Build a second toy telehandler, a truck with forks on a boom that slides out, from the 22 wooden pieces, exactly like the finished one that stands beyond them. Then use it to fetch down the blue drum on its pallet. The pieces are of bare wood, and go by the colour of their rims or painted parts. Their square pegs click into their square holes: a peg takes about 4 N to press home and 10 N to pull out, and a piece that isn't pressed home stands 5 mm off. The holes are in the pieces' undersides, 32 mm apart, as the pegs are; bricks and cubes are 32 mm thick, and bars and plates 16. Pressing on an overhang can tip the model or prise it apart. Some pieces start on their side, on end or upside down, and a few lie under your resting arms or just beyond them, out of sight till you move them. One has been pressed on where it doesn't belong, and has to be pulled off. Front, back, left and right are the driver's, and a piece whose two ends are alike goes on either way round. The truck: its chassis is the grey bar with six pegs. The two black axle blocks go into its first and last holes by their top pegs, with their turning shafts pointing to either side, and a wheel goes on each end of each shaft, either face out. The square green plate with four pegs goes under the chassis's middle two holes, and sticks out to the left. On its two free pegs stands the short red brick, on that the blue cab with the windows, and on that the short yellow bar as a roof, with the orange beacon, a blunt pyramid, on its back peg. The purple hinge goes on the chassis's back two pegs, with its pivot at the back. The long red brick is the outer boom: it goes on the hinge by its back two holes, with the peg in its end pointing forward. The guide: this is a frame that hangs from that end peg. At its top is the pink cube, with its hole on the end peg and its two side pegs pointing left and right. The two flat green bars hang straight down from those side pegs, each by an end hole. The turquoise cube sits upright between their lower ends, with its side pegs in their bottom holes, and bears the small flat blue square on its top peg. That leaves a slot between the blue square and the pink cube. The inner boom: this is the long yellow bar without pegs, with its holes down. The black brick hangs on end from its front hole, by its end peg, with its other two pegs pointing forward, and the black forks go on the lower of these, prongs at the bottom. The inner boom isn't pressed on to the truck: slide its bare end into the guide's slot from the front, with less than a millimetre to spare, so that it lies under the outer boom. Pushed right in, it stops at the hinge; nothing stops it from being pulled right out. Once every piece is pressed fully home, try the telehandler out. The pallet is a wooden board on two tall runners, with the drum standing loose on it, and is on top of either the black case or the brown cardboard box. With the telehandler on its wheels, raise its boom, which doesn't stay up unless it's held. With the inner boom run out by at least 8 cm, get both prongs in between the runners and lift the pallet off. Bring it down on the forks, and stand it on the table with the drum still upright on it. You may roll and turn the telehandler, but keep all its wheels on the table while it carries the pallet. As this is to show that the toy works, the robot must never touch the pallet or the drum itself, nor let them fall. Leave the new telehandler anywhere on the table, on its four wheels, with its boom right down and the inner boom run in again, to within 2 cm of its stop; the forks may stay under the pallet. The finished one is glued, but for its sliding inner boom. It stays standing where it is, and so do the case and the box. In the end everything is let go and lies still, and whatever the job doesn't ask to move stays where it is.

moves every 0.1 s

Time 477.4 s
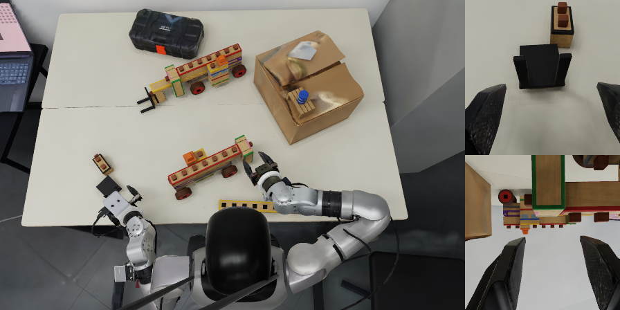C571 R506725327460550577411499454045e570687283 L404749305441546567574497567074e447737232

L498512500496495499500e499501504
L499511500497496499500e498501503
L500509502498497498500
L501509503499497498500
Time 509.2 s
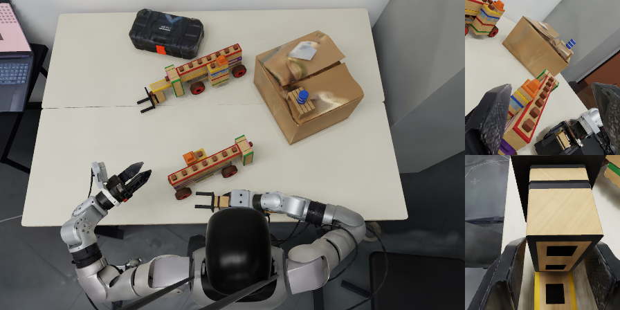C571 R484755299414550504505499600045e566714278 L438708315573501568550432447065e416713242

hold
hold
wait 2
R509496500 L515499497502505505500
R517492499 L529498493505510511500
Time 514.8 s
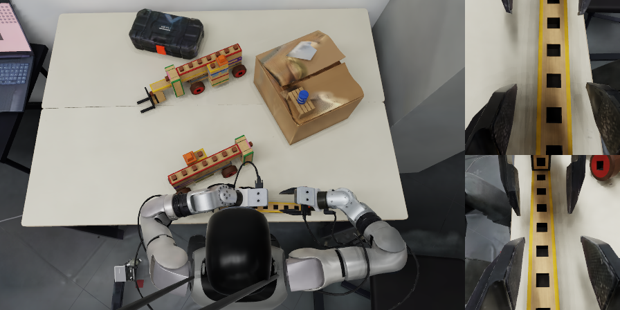C571 R528747299414551505505499600046e579693262 L517754298570572498497500400056e442721286

L513511497500501499500
L515515498
L512516500
L509514500
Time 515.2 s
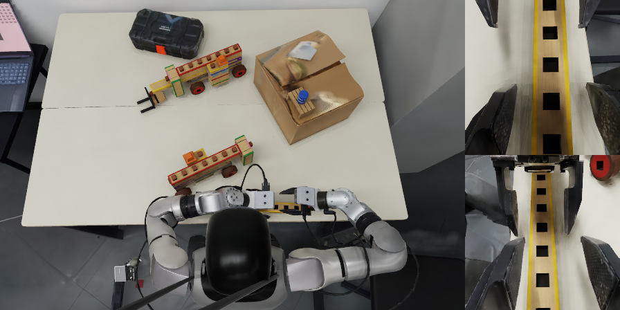C571 R528747299414551505505499600046e579693262 L521758297570571498496501400056e446723286

L507512500
L505509500
L504506500
L502504500500499500460
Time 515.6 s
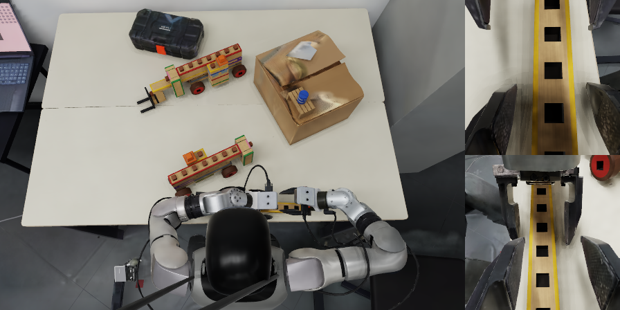C571 R528747299414551505505499600046e579693262 L524761298570571498496501400056e448724286

L500503499500499500460
L500502499499500500460
L500502498499500500469
L499502499499500500469
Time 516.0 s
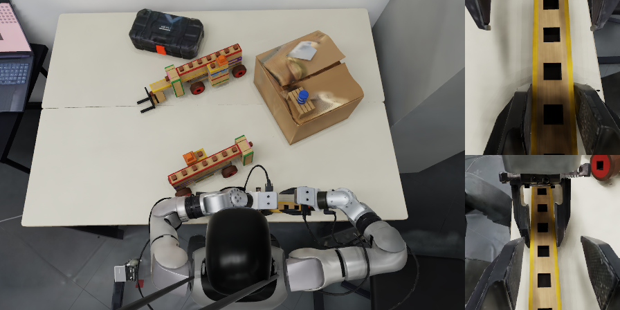C571 R528747299414551505505499600046e579693262 L524761298570571498496501400031e448724286

L499501499499500500469
R498501515496505501500
R497502530492511502500
R497502529492511502500
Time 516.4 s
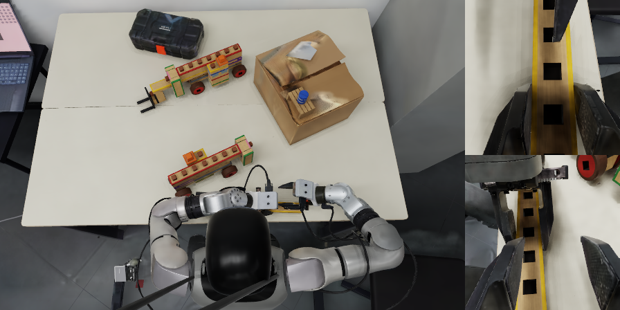C571 R527747305414550508512503599046e579695264 L524761298570571498496501400031e448724286

R499500526490511504500
R498498526488512507500
R497494527486513510500 L498491499
R497492524485512511500 L496481499
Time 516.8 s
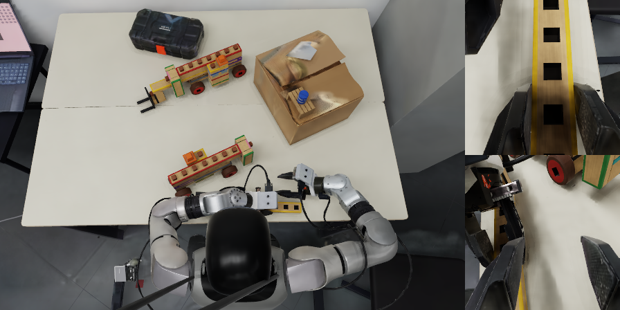C571 R526747314411544513524520595046e577699268 L523760297570571498496500400031e447724286

R497490518487509511509 L486471498499499498490
R496490514489507510509 L479465499500499495490
R496490511490506509505 L476466498499499494490
R495488509491505510500 L480463496498499491490
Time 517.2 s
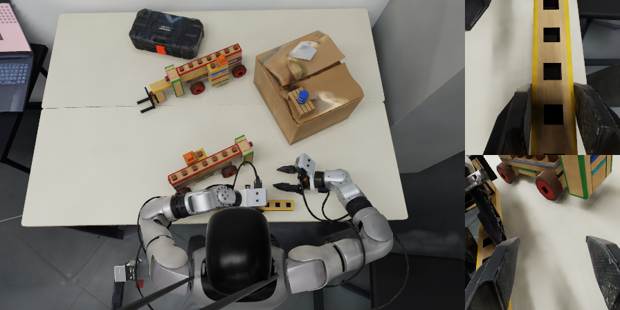C571 R525745318408536515529537589055e576701270 L515751297572569498499498400031e440721284

R495487508491504510500 L481460496497499489490
R495487507491503511500 L481458496497498488490
R494486506491503511500 L482457497497498487490
R494486505491503511500 L483456498496497486490
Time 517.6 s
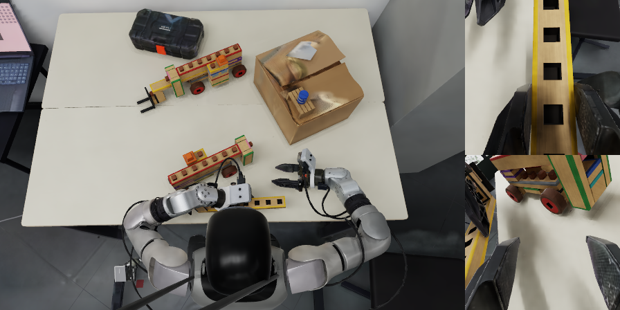C571 R524741319405527515527550582055e576702272 L508739297580559498503493400031e431719280

R493484505492502511500 L483455500496497486490
R492483505491501512500 L484454501496496485490
R492482504491501513500 L484454502496495485490
R493483503492501512500 L487459502496495486490
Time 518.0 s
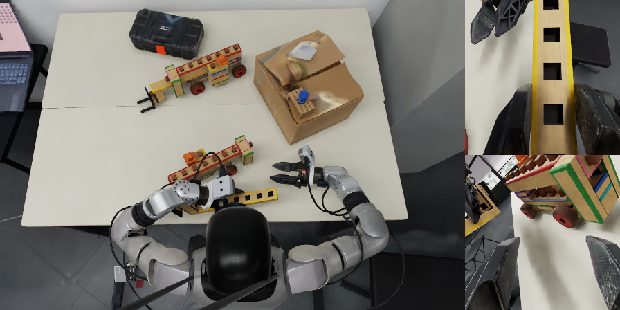C571 R521737320402516514521563575055e575703273 L501725297589546500508485401031e425716274

R493481502491500513500 L487459504496495485490
R491478502491499515500 L486458507494493483490
R492482502493500512500 L489467507495494487490
R492480501492499513500 L490467509495493486490
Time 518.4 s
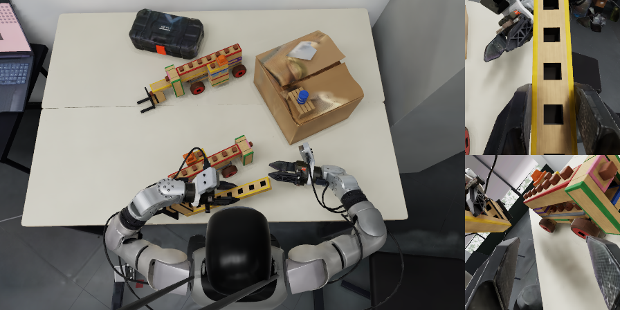C571 R519732320401503513511573567055e574704274 L497713299595531504512477403031e422716270

R491475500491498516500 L489466512494492484490
R489471499490497519500e496511501 L489465516492490482490
R489470499490497519500e496513499 L490466518492489482490
R490468498490496519500 L493470519491488482490
